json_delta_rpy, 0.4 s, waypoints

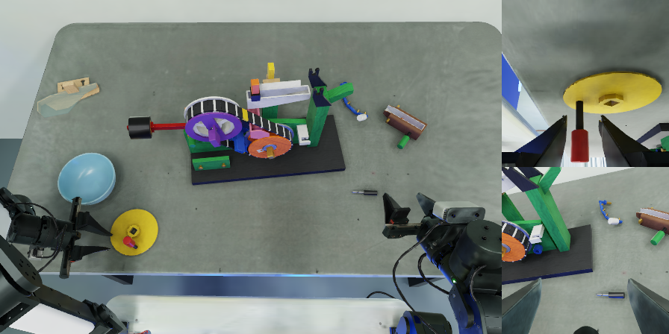R 241 -267 202, 86 24 -45, 12 -95 -28, 69. L 189 339 49, 5 -67 -74, 100 6 1, 27. Camera -2 7 851, 43 2 -90, 2 -100 -1

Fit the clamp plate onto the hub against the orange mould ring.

{"right": {"position": {"x": 0.2, "y": -0.1, "z": 0.0}, "rotation": {"roll": 0.0, "pitch": 0.0, "yaw": -0.1}}, "left": {"position": {"x": -3.5, "y": -10.7, "z": 5.9}, "rotation": {"roll": -2.9, "pitch": 0.4, "yaw": -1.0}, "grip": 0.32}}
